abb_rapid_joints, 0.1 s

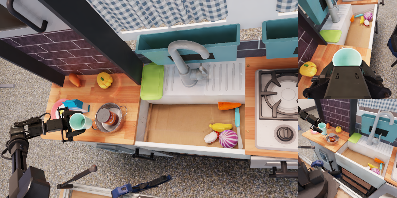R joints 56 24 2 -39 92 146, 257 207 260, 32 -68 -66, -95 -25 -20, 44. Camera 147 -253 838, 27 38 -88, 10 -93 -37
MoveAbsJ [56.1,24.4,1.9,-39.4,92.1,145.8], vmax, fine, tool0;
g_MoveTo 43.8;

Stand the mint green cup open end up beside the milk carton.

MoveAbsJ [59.3,32.1,-7.3,-40.5,97.6,141.4], vmax, fine, tool0;
g_MoveTo 0.0;
